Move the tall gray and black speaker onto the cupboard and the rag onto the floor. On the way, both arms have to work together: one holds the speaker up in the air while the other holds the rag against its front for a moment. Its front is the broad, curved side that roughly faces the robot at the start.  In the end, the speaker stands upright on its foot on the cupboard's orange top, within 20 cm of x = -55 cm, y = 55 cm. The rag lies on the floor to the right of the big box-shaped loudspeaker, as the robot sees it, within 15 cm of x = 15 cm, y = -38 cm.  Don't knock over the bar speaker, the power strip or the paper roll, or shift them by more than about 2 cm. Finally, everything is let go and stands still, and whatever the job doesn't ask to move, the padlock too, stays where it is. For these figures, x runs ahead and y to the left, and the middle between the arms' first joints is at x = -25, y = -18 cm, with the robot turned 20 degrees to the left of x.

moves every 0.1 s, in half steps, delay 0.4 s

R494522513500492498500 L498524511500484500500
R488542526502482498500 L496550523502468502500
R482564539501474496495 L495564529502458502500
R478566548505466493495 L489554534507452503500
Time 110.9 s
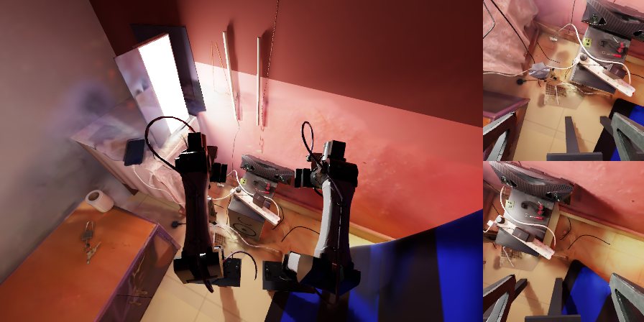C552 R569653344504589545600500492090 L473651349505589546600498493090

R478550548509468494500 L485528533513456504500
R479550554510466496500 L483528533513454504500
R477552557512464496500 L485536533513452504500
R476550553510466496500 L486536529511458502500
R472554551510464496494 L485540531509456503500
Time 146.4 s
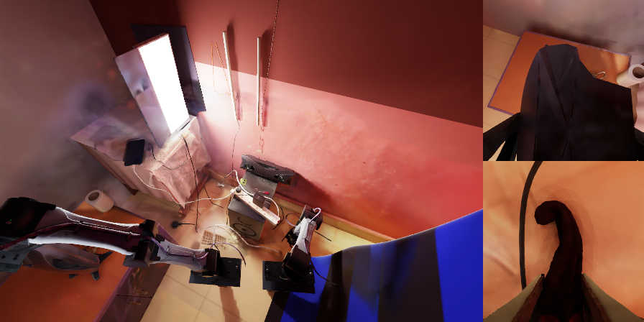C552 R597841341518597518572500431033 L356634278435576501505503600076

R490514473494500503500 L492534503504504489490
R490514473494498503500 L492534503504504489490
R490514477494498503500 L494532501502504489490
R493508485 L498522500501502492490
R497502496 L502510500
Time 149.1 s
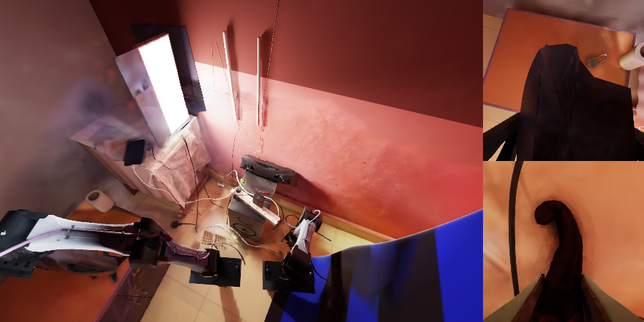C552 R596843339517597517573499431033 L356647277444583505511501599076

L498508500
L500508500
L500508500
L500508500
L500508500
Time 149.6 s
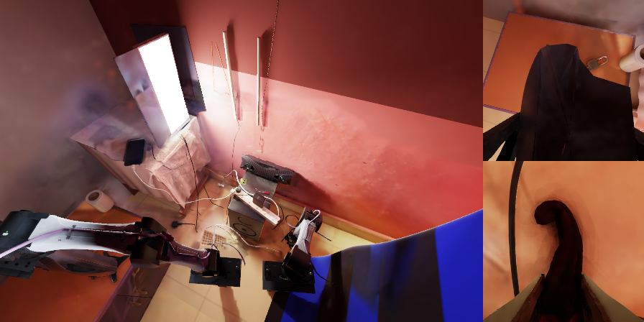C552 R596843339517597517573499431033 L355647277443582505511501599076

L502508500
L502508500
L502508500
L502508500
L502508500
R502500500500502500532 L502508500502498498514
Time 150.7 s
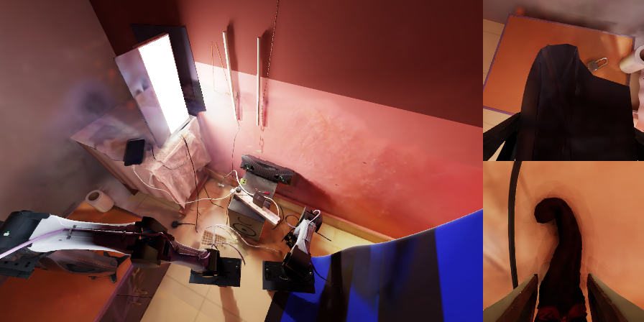C552 R596843338516597516573499431055 L355647277442581506511501599082

R503476504 L522492498502500498500
R502454502 L536478498500500502500
R505422505 L556458495501500506500
R519398527508500497500 L568438495502500512500
R532384549513500492500 L574422492503500518500
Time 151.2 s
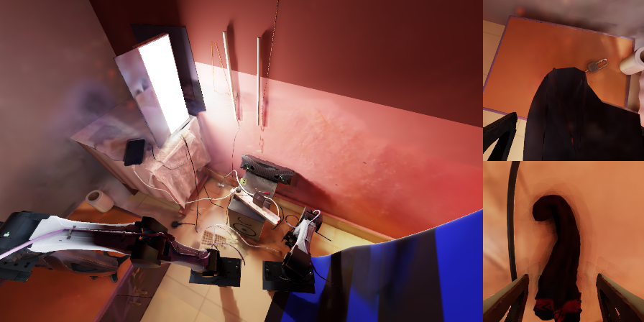C552 R596843338516597516573499431064 L355647277441581506511501599089

R538380557516500489500 L576420494503502520500
R534384549515502491500 L574424492503502520500
R526388536511502492500 L572428494503502520500
R518424525507500495500 L544456499502504512500
R518456523507500495500 L519480503501504506500
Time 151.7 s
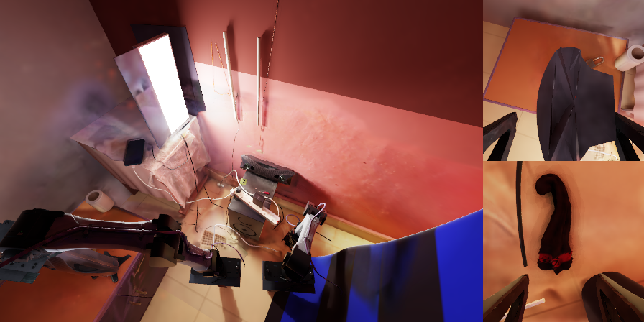C552 R593830333513599511573498432064 L366638276437578506510500600089

R515482520505500495500 L499504504
R513486516506500497500 L492514503
R513486516506500497500 L494514503
R513486516506502497500 L492512501
R513486516505502495500 L494510501
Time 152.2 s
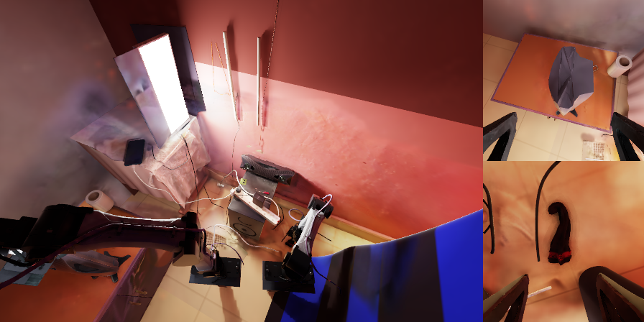C552 R595815337515598514573499431064 L378625274428569507509499600089

R513488516 L494508501
R510490513 L494508501
R505496505 L494506501
L496504501
hold
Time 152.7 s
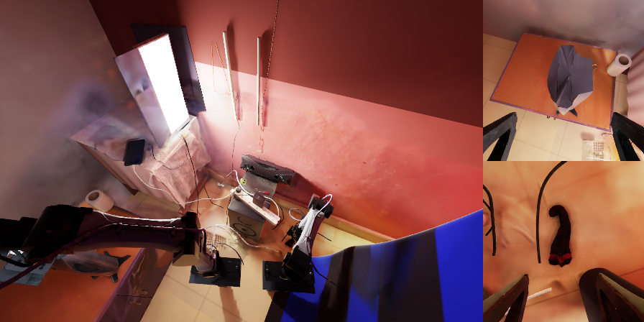C552 R596814338516597516573499431064 L378626275429570508510499599089

hold
hold
hold
hold
hold
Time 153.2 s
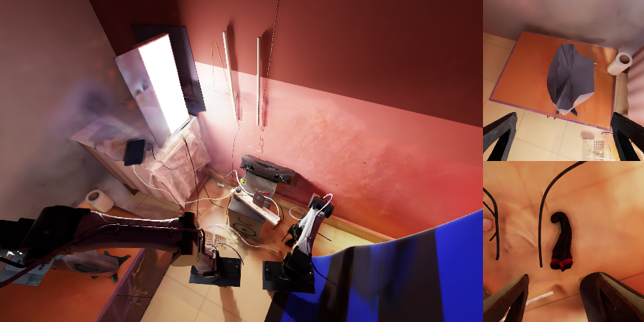C552 R597813339517597517573500431064 L377627274430571508510499599089

hold
hold
hold
hold
hold
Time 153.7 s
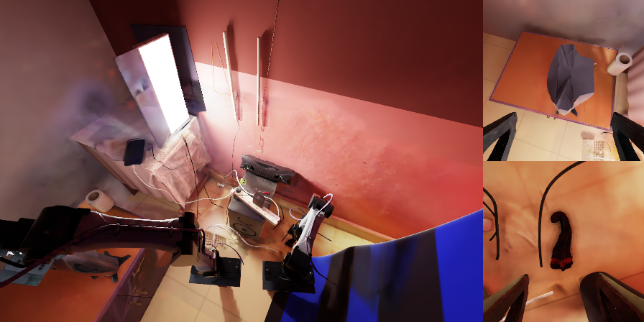C552 R596813339517597517572500431064 L377627274430571508510499599089

hold
hold
hold
hold
hold
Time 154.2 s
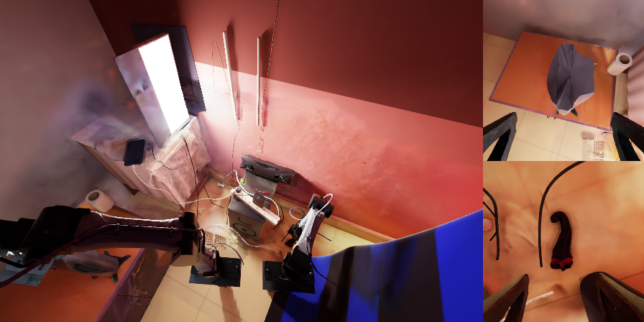C552 R596813339517597517572500431064 L377627274430571508510499599089

done
